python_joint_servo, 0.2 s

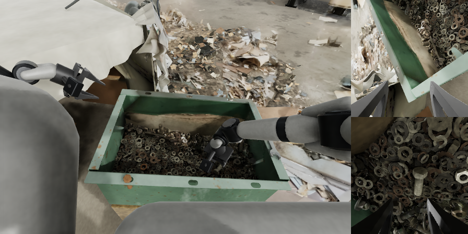R joints -47 20 -84 -64 -35 -1 -63, 444 -127 98, -9 -22 -97, 62 75 -23, 41. L joints -38 49 -14 -51 -2 -80 -74, 544 328 414, 26 -67 -69, -53 50 -69, 49. Torso joints 345. Base. Camera 63 58 779, 69 1 -72, 0 -100 -1
right.servo_j([-0.827, 0.346, -1.474, -1.112, -0.618, -0.012, -1.092])
right.gripper.move(0.041)
left.servo_j([-0.671, 0.859, -0.239, -0.884, -0.026, -1.399, -1.284])
left.gripper.move(0.049)
torso.move(0.345)
base.move(0.000, 0.000, 0.000)

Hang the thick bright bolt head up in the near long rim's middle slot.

right.servo_j([-0.810, 0.333, -1.472, -1.098, -0.627, 0.009, -1.092])
right.gripper.move(0.042)
left.gripper.move(0.051)
base.move(0.000, 0.000, 0.001)
